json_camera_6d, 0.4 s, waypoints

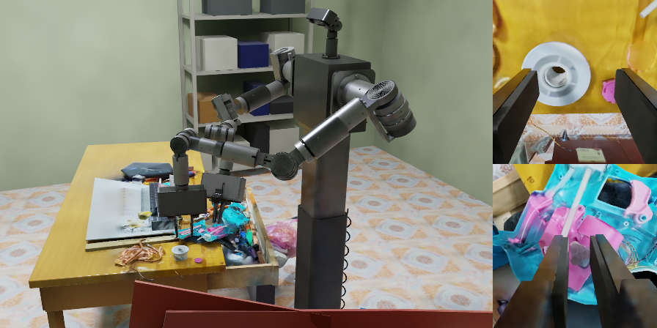R -103 194 1763, -16 98 -11, -93 -12 34, 11. L -201 222 1638, 1 94 35, 99 -6 14, 40. Camera 855, 0 -94 -34
{"right": {"position": [-0.103, 0.194, 1.763], "rotation": [-0.318, -0.155, -0.935, -0.934, -0.119, 0.337], "gripper": 0.011}, "left": {"position": [-0.201, 0.222, 1.638], "rotation": [-0.148, -0.343, 0.928, 0.989, -0.056, 0.137], "gripper": 0.040}}

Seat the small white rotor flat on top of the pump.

{"right": {"position": [-0.104, 0.197, 1.761], "rotation": [-0.318, -0.154, -0.935, -0.934, -0.120, 0.338], "gripper": 0.008}, "left": {"position": [-0.202, 0.221, 1.635], "rotation": [-0.147, -0.335, 0.931, 0.989, -0.050, 0.138], "gripper": 0.040}}
